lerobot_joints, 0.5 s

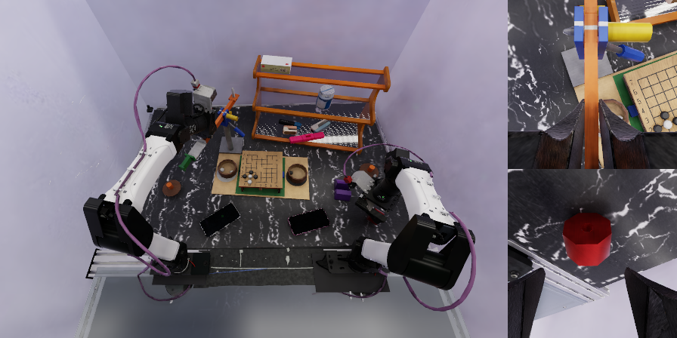R joints -20 73 49 -66 0 -69, 153 -394 77, -1 0 -100, 75 -66 0, 80. L joints -13 86 78 -27 10 6, 416 181 241, 75 -35 -56, -42 -91 1, 12. Camera -117 18 845, 51 3 -86, 0 -100 -4
{"right_j1.pos": -19.9, "right_j2.pos": 72.8, "right_j3.pos": 48.5, "right_j4.pos": -66.3, "right_j5.pos": 0.3, "right_j6.pos": -68.9, "right_grip.pos": 87, "left_j1.pos": -12.9, "left_j2.pos": 85.5, "left_j3.pos": 78.4, "left_j4.pos": -26.9, "left_j5.pos": 10.0, "left_j6.pos": 6.1, "left_grip.pos": 13}

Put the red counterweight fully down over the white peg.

{"right_j1.pos": -19.8, "right_j2.pos": 77.2, "right_j3.pos": 38.9, "right_j4.pos": -52.2, "right_j5.pos": 0.4, "right_j6.pos": -70.9, "right_grip.pos": 88, "left_j1.pos": -12.9, "left_j2.pos": 85.5, "left_j3.pos": 78.4, "left_j4.pos": -26.9, "left_j5.pos": 10.0, "left_j6.pos": 6.1, "left_grip.pos": 0}
